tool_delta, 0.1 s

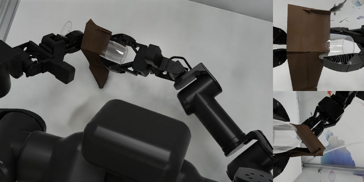R -96 1091 334, -90 20 37, 38 0 92, 69. L -175 1093 371, 58 65 50, -25 72 -65, 8. Camera 1301, 0 98 18, 100 0 0

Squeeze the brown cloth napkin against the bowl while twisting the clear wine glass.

R499503499499500500498 L504493498466500489492
